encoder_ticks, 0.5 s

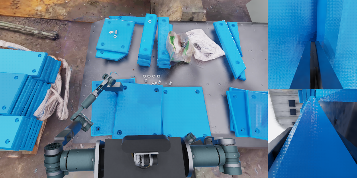R joints -88 93 -38 -65 -69 120 -152, 125 -159 76, 100 3 -4, -4 -2 -100, 35. L joints -119 -92 133 -69 -29 87 -34, 509 166 66, -7 -20 -98, -11 -97 21, 0. Camera 27 42 1396, 36 -2 -93, -3 -100 1
1044,3111,1619,1308,1263,3414,313,35,699,1000,3565,1267,1712,3038,1665,0

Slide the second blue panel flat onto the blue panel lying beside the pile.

1036,3116,1625,1333,1266,3404,335,0,699,1001,3565,1267,1712,3036,1665,0
